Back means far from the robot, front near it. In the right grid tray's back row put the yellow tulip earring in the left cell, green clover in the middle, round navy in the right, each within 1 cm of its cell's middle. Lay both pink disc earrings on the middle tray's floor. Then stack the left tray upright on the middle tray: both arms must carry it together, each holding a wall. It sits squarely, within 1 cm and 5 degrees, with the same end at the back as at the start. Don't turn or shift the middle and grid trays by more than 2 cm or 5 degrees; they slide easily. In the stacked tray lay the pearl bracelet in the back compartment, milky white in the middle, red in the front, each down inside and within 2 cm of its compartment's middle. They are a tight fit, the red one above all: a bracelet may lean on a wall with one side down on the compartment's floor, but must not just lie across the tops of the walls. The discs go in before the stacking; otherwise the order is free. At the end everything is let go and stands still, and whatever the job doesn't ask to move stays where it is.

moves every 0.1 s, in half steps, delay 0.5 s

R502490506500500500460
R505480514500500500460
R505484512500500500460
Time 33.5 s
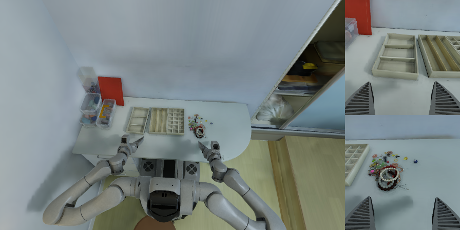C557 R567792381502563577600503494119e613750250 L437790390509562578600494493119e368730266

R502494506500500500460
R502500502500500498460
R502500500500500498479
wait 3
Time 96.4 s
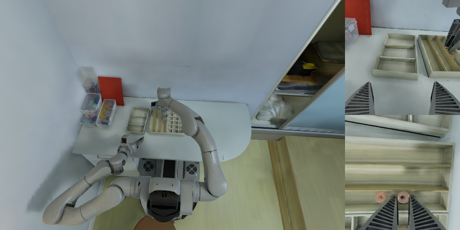C557 R490802438500600509502491600021e537706365 L437790390509562578600494493119e368730266

R502504496
hold
R500486502
R500474502
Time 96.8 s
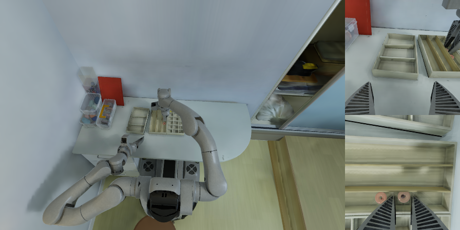C557 R489802438500600509503491600031e538707365 L437790390509562578600494493119e368730266

R500468502
R500468502
R500470504
R498470502500512502495
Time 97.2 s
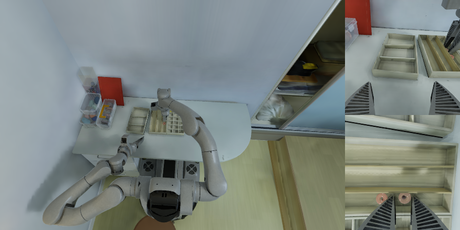C557 R489802437500600509503491600031e538707365 L437790390509562578600494493119e368730266

R498470502500526502495
R496482498500518502500
R494496496
R494500496
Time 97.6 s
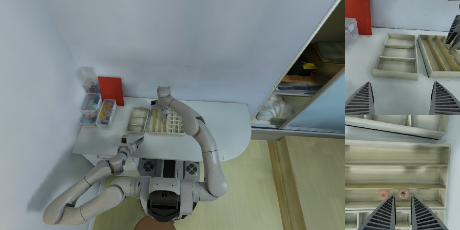C557 R489797437500600509504491600031e537705365 L437790390509562578600494493119e368730266

R496498498
R496498498
R496498500
hold
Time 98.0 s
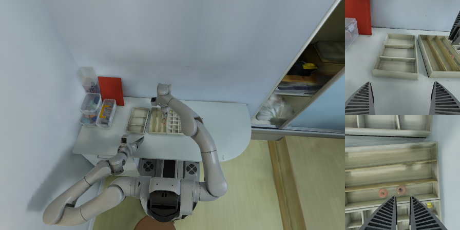C557 R490793438500600509515491599026e535705364 L437790390509562578600494493119e368730266

hold
hold
hold
hold
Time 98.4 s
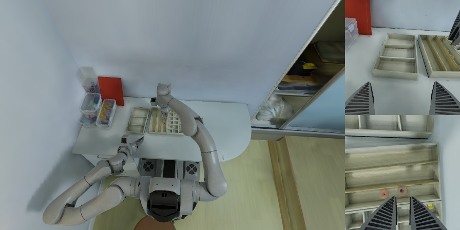C557 R489793437499600509515491599026e535705364 L437790390509562578600494493119e368730266

hold
hold
L498490506500500500460
L497480514500500500460
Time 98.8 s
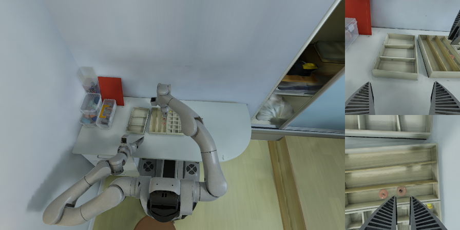C557 R489793438500600509515491599026e535705364 L437790390509562578600494493119e368730266

L497486512500500500460
L498494506500500500460
L498498500500500500460
L498498500500500502484
Le500492502
hold
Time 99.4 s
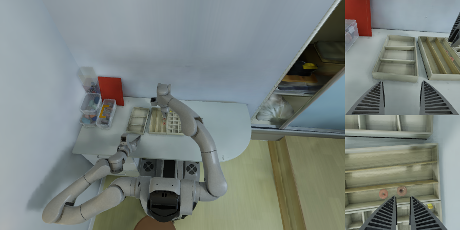C557 R489793438500600509515491599026e535705364 L437788391510562578600493493071e367729267

hold
hold
hold
L502502506e499504508
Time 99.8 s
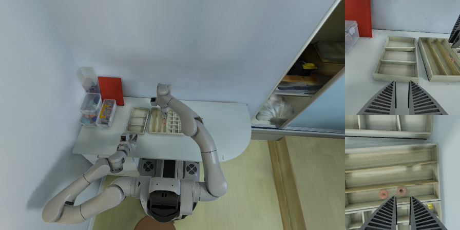C557 R489793438500600509515491599026e535705364 L436788392509562578600494493025e367729268

L505510522496502498500e494510532
L505512544492506497500e490514563
L508510562488508499500e490510589
L507500574488510503500e493496609
L495482582491510509500e499476612
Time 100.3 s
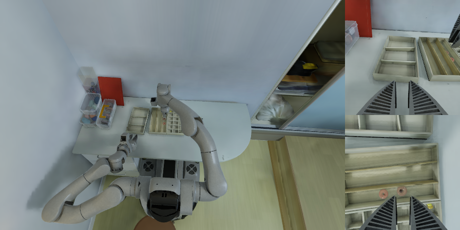C557 R489793438500600509515491599026e535705364 L437788392509563577600494493025e367728269

L483468581491508511500e506460600
L475456574493504512500e511450583
L472452560497500512500e514452559
L478460539501500510500e510466535
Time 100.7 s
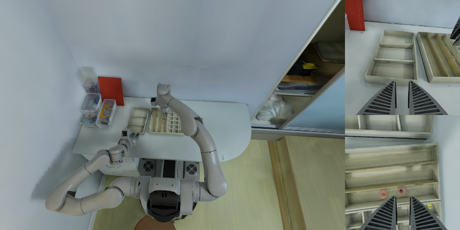C557 R489793438500600509515491599026e535705364 L439793399514569571599490490025e366730281

L487476521e505484514
L496494506
L498502500
hold
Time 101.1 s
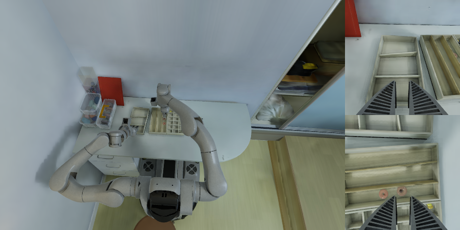C557 R489793438500600509515491599026e535705364 L436789412513576564599494487025e366724299

hold
hold
Le500502500
Le500502500
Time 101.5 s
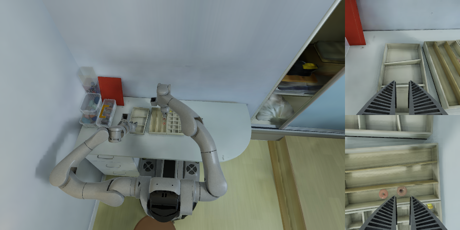C557 R489793438500600509515491599026e535705364 L434785416511576565599498487025e367720303

L500500504e500502502
L500506506498500498500e500504506
L501502512e501506508
L505498514e501506508
L507494518502502498500e501504508
L507496520e501504510
